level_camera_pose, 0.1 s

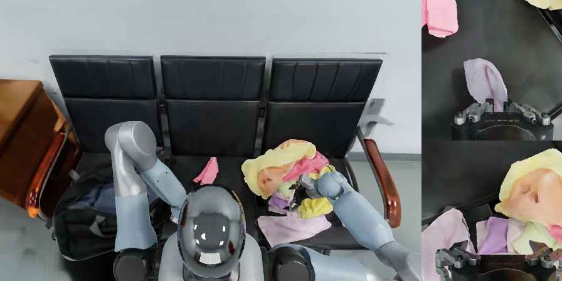R 349 1127 445, -33 93 17, 40 -3 92, 104. L -22 1169 377, 28 94 20, 83 -13 -55, 14. Camera 1231, -1 82 57, 100 1 0
R587782361467593517540497592104 L494792344528594520583487445014

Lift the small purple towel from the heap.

R584788362467593518541497591064 L495794344528594520583487445000
